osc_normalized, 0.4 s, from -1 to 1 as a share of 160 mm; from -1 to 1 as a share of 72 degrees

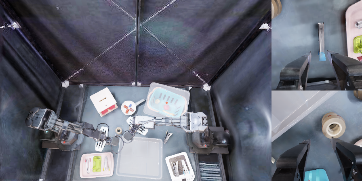R 48 -16 88, 0 2 -100, 61 79 2, 38. L -36 219 65, 1 1 -100, -99 16 -1, 31. Camera -222 1 1250, 44 0 -90, 2 -100 1

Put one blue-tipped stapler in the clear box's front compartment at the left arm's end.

[0.009, 0.023, -0.033, -0.019, -0.005, 0.057, -0.20, 0.001, -0.001, -0.003, 0.000, 0.000, 0.000, 0.00]
